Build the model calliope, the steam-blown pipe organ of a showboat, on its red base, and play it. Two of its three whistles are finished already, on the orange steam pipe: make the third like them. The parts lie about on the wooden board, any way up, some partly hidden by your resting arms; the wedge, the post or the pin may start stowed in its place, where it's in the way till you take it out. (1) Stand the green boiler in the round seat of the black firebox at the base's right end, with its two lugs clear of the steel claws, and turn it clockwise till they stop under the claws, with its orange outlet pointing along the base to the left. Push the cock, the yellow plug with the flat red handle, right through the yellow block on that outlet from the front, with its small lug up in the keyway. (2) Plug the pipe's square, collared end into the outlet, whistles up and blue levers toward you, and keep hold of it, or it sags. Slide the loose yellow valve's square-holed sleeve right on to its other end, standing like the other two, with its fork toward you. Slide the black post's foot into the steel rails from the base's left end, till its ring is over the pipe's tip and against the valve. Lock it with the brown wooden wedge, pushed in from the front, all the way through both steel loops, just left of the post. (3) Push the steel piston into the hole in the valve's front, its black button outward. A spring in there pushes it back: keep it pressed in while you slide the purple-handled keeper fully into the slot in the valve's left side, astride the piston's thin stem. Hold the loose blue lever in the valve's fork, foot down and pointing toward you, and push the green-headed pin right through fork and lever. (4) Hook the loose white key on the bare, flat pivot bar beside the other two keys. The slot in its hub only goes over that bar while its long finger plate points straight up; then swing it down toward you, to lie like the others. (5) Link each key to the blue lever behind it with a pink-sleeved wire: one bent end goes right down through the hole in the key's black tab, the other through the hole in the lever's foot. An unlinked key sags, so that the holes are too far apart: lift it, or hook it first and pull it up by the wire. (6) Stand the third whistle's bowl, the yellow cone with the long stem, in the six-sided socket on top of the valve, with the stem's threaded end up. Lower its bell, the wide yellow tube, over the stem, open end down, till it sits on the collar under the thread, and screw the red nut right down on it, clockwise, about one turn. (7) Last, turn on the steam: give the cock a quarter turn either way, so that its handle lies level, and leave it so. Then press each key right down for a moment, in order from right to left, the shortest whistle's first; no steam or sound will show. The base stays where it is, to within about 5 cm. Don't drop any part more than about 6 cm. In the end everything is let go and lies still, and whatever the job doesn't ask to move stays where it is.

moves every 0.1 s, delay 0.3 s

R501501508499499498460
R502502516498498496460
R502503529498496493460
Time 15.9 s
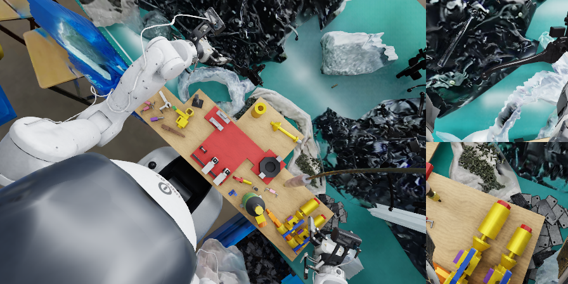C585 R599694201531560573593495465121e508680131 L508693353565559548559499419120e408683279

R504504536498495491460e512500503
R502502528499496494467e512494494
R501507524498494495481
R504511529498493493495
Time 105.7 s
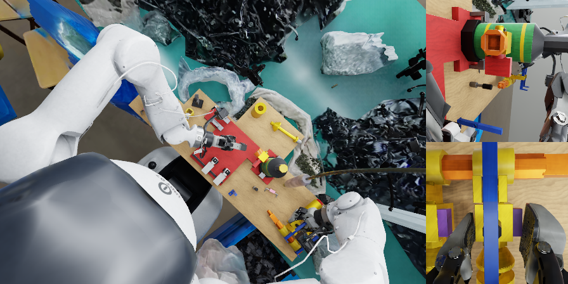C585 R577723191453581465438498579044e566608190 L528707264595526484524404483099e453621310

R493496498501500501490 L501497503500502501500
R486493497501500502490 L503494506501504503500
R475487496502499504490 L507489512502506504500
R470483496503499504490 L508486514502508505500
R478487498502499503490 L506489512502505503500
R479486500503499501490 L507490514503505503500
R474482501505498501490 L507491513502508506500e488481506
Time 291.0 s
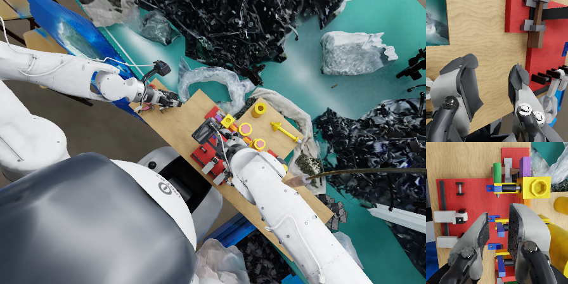C585 R507679270470584545569486571018e559586182 L468714306573568496559434454027e361619307

L490503509490488509500
L490504510491487509500
L490504512491487509500
L490504511491487509500
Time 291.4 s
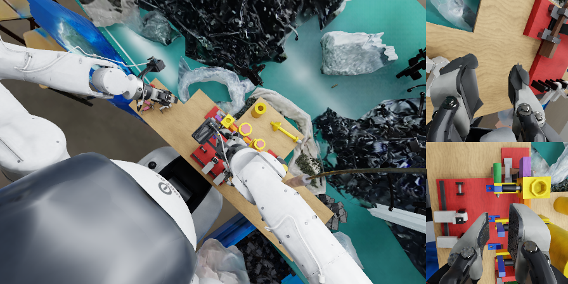C585 R507679270470584545569486571018e559586182 L462716309563577498575438476027e361618307

L491505511491487509500
L491505510491487509500
L491505511491487509500
L491506511491487509500
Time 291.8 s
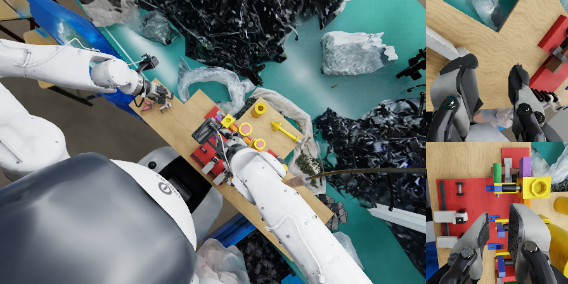C585 R507679270470584545569486571018e559586182 L457719313552585498585448500027e361618307

L491506511491487509500
L491506511492488508500
L493505510493490507500
L495504508494492506500
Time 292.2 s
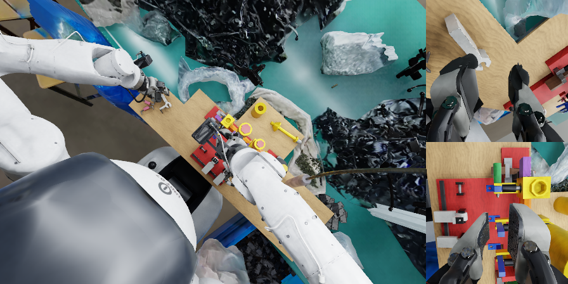C585 R507679270470584545569486571018e559586182 L452722316540591494589462524027e363619308

L497502506496494504500
L497502505497495503500
L497502504497495503500
L498501504497496503500
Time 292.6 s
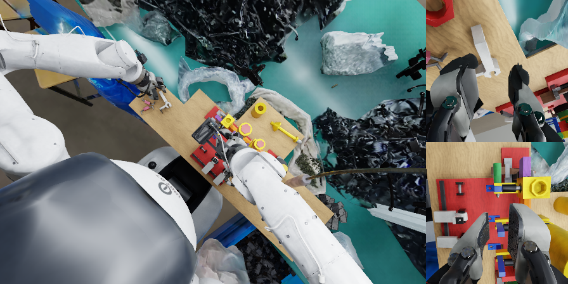C585 R507679270470584545569486571018e559586182 L449725319532594489588474539027e365620310

L499501504497496503500
L499501505497495503500
L500501504498497502500
L502499502
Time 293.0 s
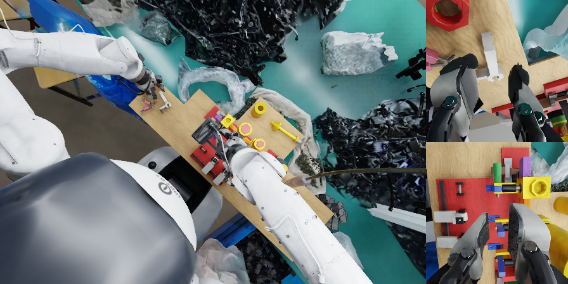C585 R507679270470584545569486571018e559586182 L447726320528595487586481546027e366621311

L502498500
L502498500
L502499500
L502499500
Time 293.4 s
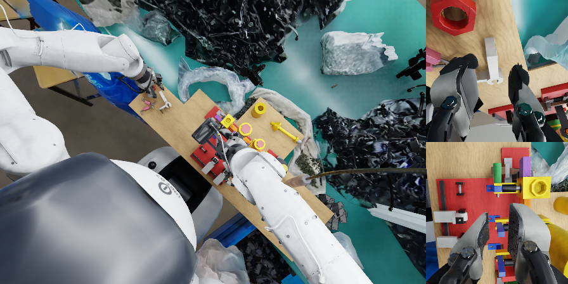C585 R507679270470584545569486571018e559586182 L446726321526595486585484550027e367622312

L502499500
L502499500
L502499500
L502499500
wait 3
L500506499497499507500
L500512497493498513500
L503509499496499509500
L503508501499499504500
L501509499
L500510498499500502500
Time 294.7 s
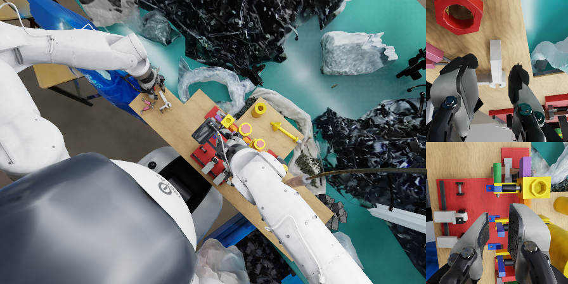C585 R507679270470584545569486571018e559586182 L446729320516597481585496552027e371625314

L498507498
L498506498e506497504
L498508498e506496504
L499508499
